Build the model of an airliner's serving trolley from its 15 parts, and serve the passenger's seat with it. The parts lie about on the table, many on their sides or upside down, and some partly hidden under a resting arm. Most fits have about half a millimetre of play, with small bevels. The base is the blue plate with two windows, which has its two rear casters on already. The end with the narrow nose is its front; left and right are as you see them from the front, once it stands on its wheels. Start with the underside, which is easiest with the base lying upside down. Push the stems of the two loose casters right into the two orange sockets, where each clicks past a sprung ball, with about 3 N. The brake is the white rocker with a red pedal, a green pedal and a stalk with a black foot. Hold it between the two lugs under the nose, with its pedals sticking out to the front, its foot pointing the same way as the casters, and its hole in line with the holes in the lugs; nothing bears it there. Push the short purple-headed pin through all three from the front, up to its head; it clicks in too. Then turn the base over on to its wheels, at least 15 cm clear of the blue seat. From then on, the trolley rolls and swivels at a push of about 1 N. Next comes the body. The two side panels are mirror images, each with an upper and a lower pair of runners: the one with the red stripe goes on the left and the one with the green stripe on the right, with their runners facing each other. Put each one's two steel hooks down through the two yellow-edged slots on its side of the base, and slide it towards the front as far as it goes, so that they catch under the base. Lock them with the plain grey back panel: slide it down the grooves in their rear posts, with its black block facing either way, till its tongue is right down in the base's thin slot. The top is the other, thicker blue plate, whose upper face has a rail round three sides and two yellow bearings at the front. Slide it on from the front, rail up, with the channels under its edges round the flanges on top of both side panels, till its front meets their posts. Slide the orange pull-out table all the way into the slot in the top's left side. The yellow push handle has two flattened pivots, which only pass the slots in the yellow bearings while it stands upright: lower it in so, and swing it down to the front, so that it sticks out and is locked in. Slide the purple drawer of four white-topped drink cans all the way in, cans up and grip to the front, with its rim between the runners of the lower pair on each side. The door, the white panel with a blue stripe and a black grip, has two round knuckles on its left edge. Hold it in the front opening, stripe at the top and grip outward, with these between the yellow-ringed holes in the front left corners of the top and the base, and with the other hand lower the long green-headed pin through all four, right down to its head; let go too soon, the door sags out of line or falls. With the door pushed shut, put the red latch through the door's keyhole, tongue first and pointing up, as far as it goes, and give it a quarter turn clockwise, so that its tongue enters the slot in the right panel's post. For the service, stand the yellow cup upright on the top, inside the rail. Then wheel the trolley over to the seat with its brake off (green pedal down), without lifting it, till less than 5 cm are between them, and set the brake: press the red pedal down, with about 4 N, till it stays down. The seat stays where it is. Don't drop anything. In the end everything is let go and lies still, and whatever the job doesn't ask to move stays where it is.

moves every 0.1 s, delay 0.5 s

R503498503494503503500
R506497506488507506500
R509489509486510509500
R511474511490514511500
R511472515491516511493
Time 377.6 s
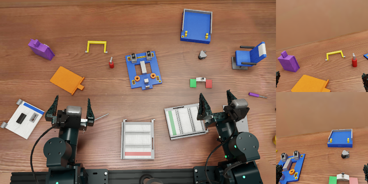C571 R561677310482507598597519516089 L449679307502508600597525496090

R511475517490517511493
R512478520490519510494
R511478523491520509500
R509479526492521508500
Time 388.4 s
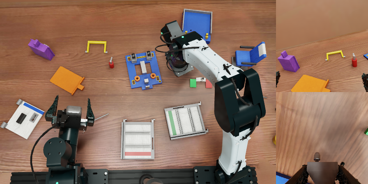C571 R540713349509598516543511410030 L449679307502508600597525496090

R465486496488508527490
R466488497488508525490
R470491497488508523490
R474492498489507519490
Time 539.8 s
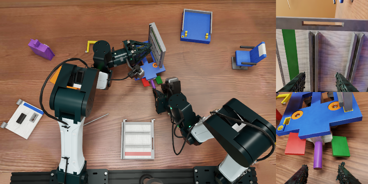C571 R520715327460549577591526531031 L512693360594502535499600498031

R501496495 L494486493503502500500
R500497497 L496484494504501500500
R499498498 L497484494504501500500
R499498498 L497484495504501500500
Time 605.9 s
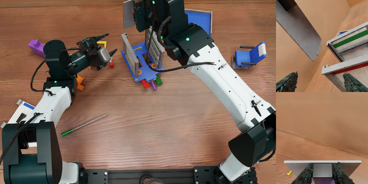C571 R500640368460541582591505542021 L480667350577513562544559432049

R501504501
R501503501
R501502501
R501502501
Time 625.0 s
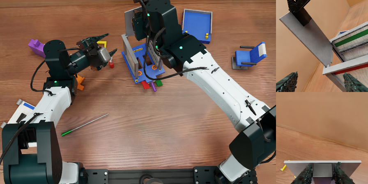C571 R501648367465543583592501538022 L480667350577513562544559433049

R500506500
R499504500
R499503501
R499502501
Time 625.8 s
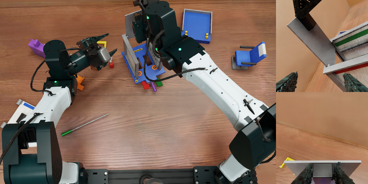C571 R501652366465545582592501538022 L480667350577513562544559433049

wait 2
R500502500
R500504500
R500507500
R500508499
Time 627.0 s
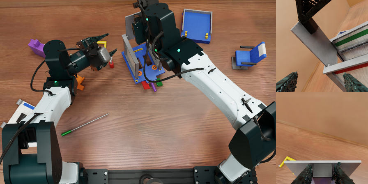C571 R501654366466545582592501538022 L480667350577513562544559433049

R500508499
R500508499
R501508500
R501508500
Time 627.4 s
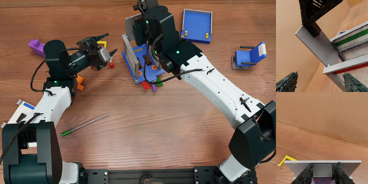C571 R501657366466545582592501538022 L480667350577513562544559433049

R501506500
R501505500
R501503500
R501503500
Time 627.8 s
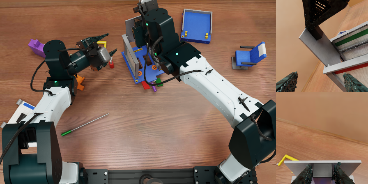C571 R501659366465545582592501538022 L480667350577513562544559433049

R501503500
R501503500
R501502500
hold
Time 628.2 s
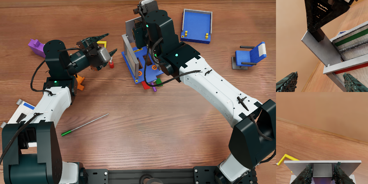C571 R501660366465545582592501538022 L480667350577513562544559433049

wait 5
R499502499
R498503498
R498505498
R499505499
R498507499
R498509499
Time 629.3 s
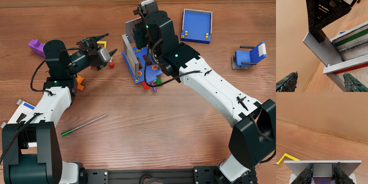C571 R501661366465545582592501538022 L480667350577513562544559433049

R499512499
R498513499
R498512499
R498512499
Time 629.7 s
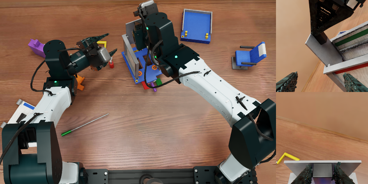C571 R501662366465545582592501539022 L480667350577513562544559433049

R499512499
R499512499
R498512499
R498513500
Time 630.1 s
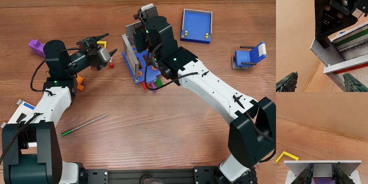C571 R501666366465545582592501539022 L480667350577513562544559433049

R499513500
R499512499
R499507499
R499507499
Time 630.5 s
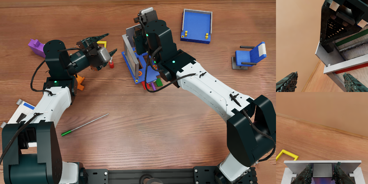C571 R501670366465545582592501539022 L480667350577513562544559433049

R499507500
R499508500
R499509500
R498508501
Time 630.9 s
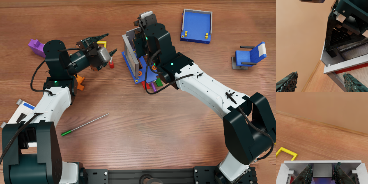C571 R501674366465545582592501539022 L480667350577513562544559433049

R498507501
R498505500
R499502500
hold
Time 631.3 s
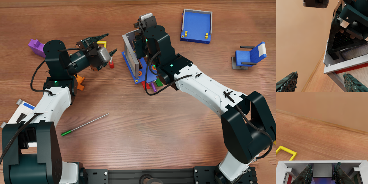C571 R501676366465545582592501539022 L480667350577513562544559433049

hold
R499500500500500500531
R499500500500500500531
R499500500500500500516
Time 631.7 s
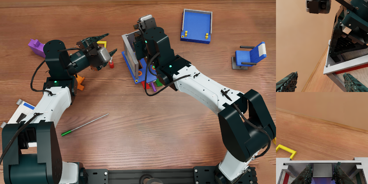C571 R501678366465546582592501539022 L480667350577513562544559433049

hold
hold
hold
hold
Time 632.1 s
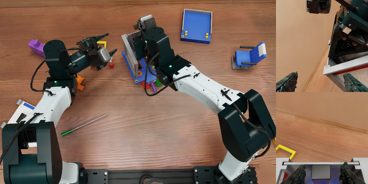C571 R501678366465546582592501539044 L480667350577513562544559433049

hold
R502497494
R504494489
R507492484
R509489481
R509487483
R509485486
R508483488
R508481488
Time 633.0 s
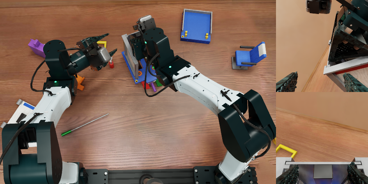C571 R500678365465546582592501539052 L480667350577513562544559433049

R508480488
R508478489502502502500
R507479491502502502500
R506480494503502502500
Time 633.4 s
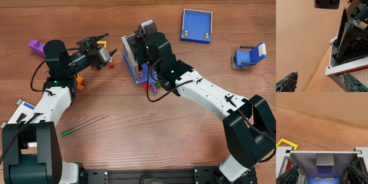C571 R502679361465547581592500540052 L480667350577513562544559433049

R506481495503502502500
R506483496502502502500
R505482496503502503500
R505481496503501503500
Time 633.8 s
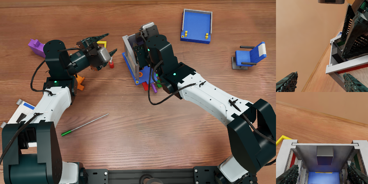C571 R503678358465549580592500540052 L480667350577513562544559433049

R504483497503501503500
R502490499
hold
R501502500
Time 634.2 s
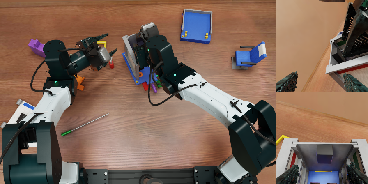C571 R503678358466549580592499540052 L480667350577513562544559433049

hold
hold
hold
R514498507498504499500 L501505495496501499500
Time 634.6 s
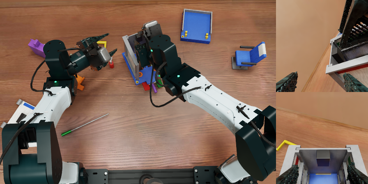C571 R504673357465545582592501539052 L480667350577513562544559433049

R527496513496507498500 L502510490491503498500
R536491518495510498500 L503513486488504497500
R542479525498512500500 L503512483488504495500
R541471528500512501500 L503512481487504495500
R542472527500512501500 L503515480486504495500
R541475526500511501500 L502515480486504494500
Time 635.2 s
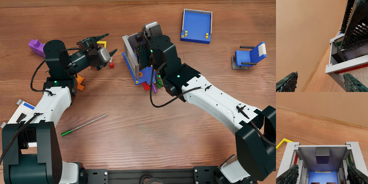C571 R505675356467549581592500538052 L480668350578515561544558431049

R540480525499511501500 L502514480486504494500
R539484525498510501500 L502514480485504494500
R537493525498509501500 L503514480485504494495
R536503525498508501500 L503514480486504494495
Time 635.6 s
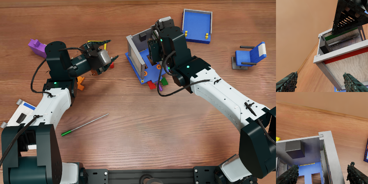C571 R519676361478557579596499527052 L481672346580520557543547423049

R534515523496507500500 L502514480486504494500
R532524523495506500495 L502514480486504494500
R531526523495505500495 L502513480486503493500
R529525522496504501500 L503513480486503493500
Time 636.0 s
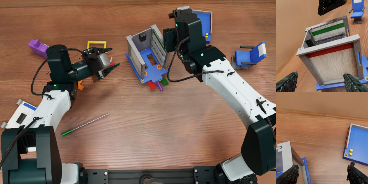C571 R532672367489559580599499515052 L482676341583524551542533416048

R529526522497503501500 L509514484487503494500
R529527522497503501500 L515514489489503494500
R528530520496503500500 L519515491489503495500
R529533519495503500495 L515516492489503496500
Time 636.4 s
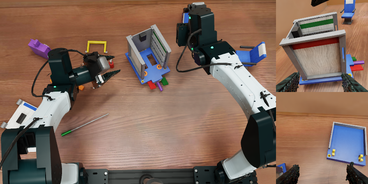C571 R544676372497562578600498505049 L483680336585527545541519411045

R530532520496502500495 L508516493490501497500
R530530521496502501495 L503512496494500498500
R530529521497502501495 L503511496495501499500
R528526522497502501495 L503512495495501499500
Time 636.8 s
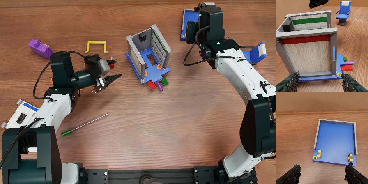C571 R555683377502564577600499498048 L485682334587526541540509409045

R526523521498502501500 L503512495495501499500
R520518519 L502509496496501499500
R515517518499500500500 L502504498
R511515519 L501501499
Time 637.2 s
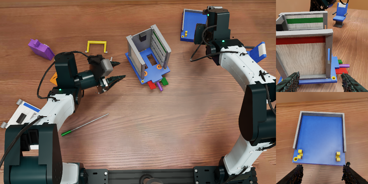C571 R565694381507568573600499492041 L487683333588526539540504408045

R509514519
R509513517
R509512515499499501500
R508511515
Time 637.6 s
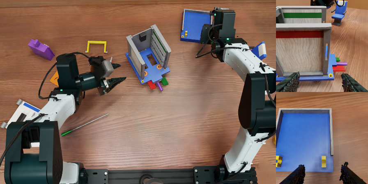C571 R573701384510570571599499487038 L487686332588527538540500408045

R508510515
R508512513
R508513513
R507511511
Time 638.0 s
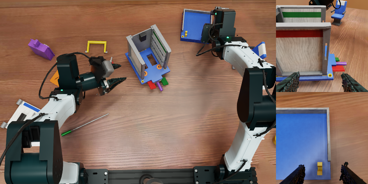C571 R575704387510570570599499486038 L488686332589527538539500408045

R505508511
R504505510
R504504510
R504505509
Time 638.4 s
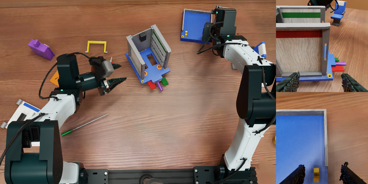C571 R576706389511571570599500485038 L488686332589527537539500408045

R504506509
R503505506
R502504503
R500501502
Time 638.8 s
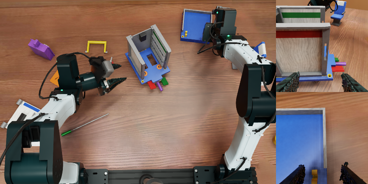C571 R577707390511571570599500485038 L488686332589526537539500408045

hold
hold
hold
hold
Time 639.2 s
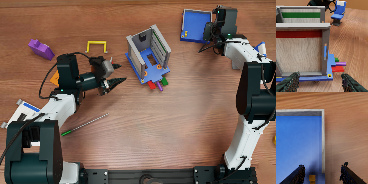C571 R578708392510571570599500486038 L488686332589526537539500408045

hold
hold
hold
R502509509 L511502502500498500500
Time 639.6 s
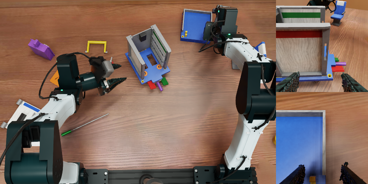C571 R578708392509571570599500487038 L488686332589526537539500408045

R504517518 L522503504500496500500
R504517515 L520505503497495500500
R503516510 L517508506494493501500
R502509509 L515507510495492501500
R501504509 L514506510496493501500
R501506508 L510507510496493501500
R501508508 L508506511497494501500
R501507506 L505504509498495501500
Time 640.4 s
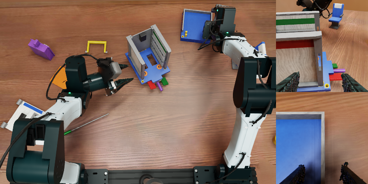C571 R579713397510571570599500486038 L494686332589524538538503408045

R500505502500500500491 L505503509498496500500
R500501501500500500491 L505500510500496500500
L505500510500497500500
R500500500500500500493 L505498510500497501500
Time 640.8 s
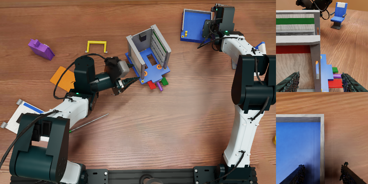C571 R579715400510571570599500486038 L500687333588526540541501409045

R500501499499500500493 L505497511501497501500
R500501499499500500489 L506495512502497500500
R500501499499500500492 L506495513502497500500
L504493513502497500488
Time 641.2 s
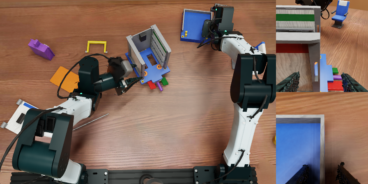C571 R579717401510571570599500487029 L502690334587527541542499409045

L502491513502497500488
L501489513503497500494
L501489512503498500500
L501490512503498500500
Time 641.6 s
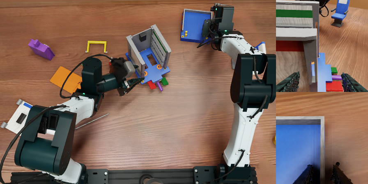C571 R579716401510570570599500487017 L503691334587528540543498410045

L501489511503498500500
L501493508502498500491
L500497504501499500491
L500498502500499500495
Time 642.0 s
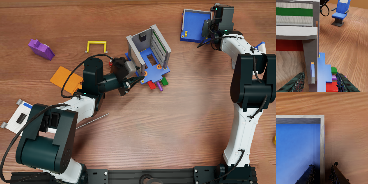C571 R579717401510571570599500487016 L504692334587528541543497410033

hold
hold
hold
R500500500500500500484 L501499500500500500481
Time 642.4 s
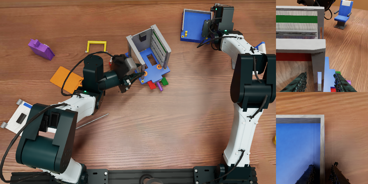C571 R579717401510571570599500487016 L504690337586527543544500410026

R500500500500500500484 L501500500500500500481
L500500500500500500494
L500500500500500500494
L500500500500501500494
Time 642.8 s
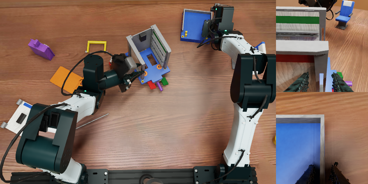C571 R579717401510571570599500487016 L504689337586527543545500411024

hold
hold
hold
hold
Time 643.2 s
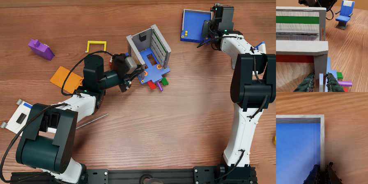C571 R579717401509571570599500487005 L504689337586527543545500411012

R500486499
R500472499
R499460485500497500496
R497450472501494499496
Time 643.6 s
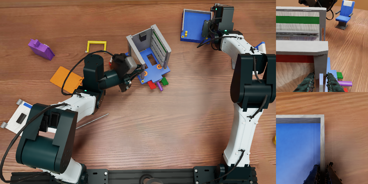C571 R579717401509571570599500487005 L504689337586527543545500411012

R496447462503491499496
R495444462505490500496
R494447463506490500496
R494453462506489501496
R493458459505489501496
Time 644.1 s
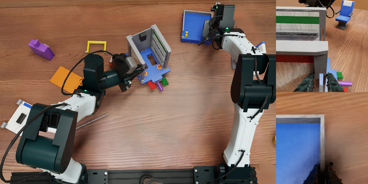C571 R579716398509575566599499487005 L504689337586527543545500411012

R493461459504489501496
R492460459504489501496
R491460459505488501496
R491462459506488501496
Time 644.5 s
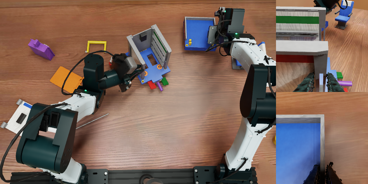C571 R579706385504576565600498496005 L504689337586527543544500410012

R491464458506488501496
R491466457505488501496
R490467457505488502496
R490467457506488502496
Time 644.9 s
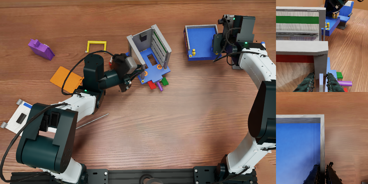C571 R579699372498577564600499505005 L504689337586527543544500410012

R490469456506488502496
R489471457506488502496
R486472458506488502496
R483473457506487502496
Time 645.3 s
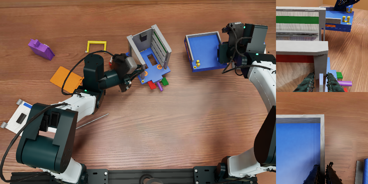C571 R578692359491576564599499514005 L504689337586527543544500410012

R481475459506487502496
R471479467506489502496
R460485474505490502496
R453490476502491502496
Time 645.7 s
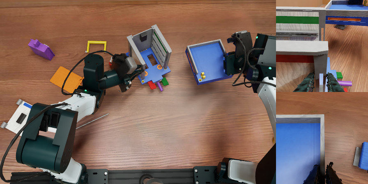C571 R578684346485575564597500523005 L504689337586527542544500410012

R451493478501493502496
R455494480501496502496
R458495482501498502496
R462496485
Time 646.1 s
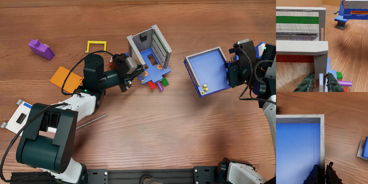C571 R573677335478573565595499532005 L504689337586527542544500410012

R468497488501501503496
R475497491502502503496
R480495493502503503496
R483496493502502502496
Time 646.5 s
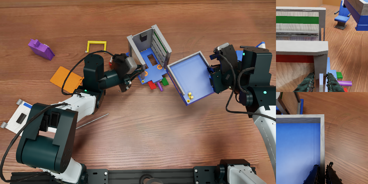C571 R557675330471573562590499544005 L504689337586527542544500410012

R489496494502502502496
R492496499502502502496
R493496503503502502496
R492496505503502502496
